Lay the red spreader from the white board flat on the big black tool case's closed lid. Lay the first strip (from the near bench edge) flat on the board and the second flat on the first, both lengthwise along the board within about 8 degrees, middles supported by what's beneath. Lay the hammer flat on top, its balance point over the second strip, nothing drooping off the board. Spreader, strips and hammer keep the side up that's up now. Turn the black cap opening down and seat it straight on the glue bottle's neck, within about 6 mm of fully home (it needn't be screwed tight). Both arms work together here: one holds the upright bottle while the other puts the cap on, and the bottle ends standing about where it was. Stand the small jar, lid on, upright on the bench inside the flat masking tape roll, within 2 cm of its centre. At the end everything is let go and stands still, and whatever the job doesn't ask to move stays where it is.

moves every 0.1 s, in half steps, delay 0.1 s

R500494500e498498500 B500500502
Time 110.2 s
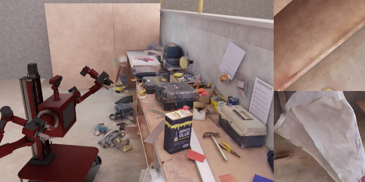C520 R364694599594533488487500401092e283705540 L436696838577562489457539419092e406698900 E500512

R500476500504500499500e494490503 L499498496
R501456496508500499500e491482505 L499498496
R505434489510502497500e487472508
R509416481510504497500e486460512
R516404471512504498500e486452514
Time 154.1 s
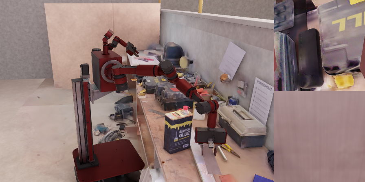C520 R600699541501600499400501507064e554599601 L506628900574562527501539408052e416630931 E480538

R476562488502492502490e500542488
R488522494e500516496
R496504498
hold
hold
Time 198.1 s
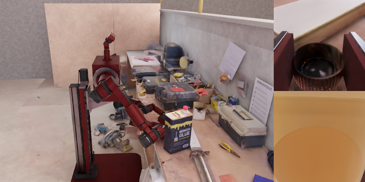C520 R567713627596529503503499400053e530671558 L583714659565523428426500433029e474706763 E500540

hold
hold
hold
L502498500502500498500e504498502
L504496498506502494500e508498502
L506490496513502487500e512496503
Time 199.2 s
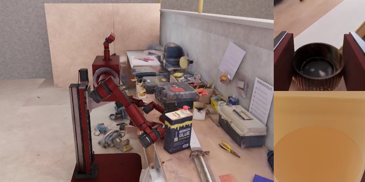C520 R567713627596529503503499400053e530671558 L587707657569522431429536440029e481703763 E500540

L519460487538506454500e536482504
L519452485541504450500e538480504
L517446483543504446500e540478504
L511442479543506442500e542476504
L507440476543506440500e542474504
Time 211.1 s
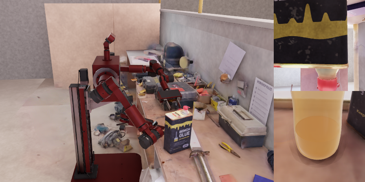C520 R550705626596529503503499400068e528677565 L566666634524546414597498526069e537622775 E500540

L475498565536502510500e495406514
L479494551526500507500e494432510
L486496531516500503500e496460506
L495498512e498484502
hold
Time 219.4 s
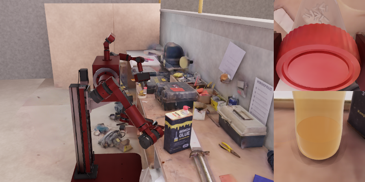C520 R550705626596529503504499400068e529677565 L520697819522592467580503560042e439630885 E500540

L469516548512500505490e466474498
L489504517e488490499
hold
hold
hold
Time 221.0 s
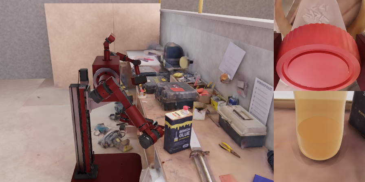C520 R550705627596529503504499400068e529677565 L514708828521594473580500560042e431625885 E500540

L498504500500500500521
L500500500500500500521
L500500500500500500506
hold
hold
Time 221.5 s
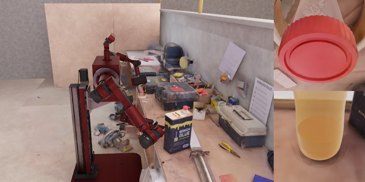C520 R550705627596529503504499400068e529677565 L514708828521594473580500560063e431625885 E500540

hold
L500488500
L500476500
L500472502
L502472500
L502472500
L500472500
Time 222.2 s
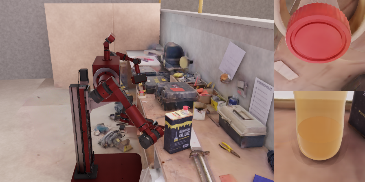C520 R550705627596529503504499400068e529677565 L514703829520594473580500560063e430625885 E500540

L500472500
L500472500
L500484500
L502494500
hold
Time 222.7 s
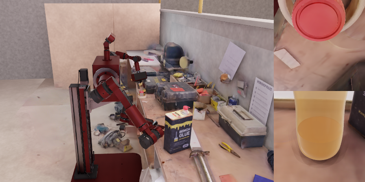C520 R550705627596529503504499400068e529677565 L514698829520594473580500560063e430624885 E500540

hold
hold
hold
hold
hold
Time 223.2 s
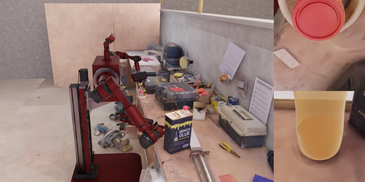C520 R550705627596529503504499400068e529677565 L514697829520594473580500560063e430624885 E500540

hold
hold
hold
hold
hold
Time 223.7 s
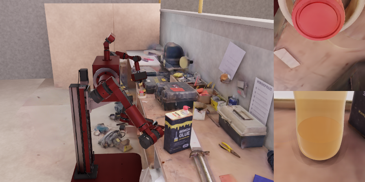C520 R550705627596529503504499400068e529677565 L514697829520594473580500560063e430624885 E500540

hold
hold
hold
hold
hold
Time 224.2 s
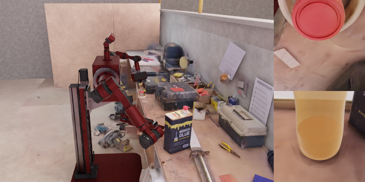C520 R550705627596529503504499400068e529677565 L514697829520594473580500560063e430624885 E500540

done
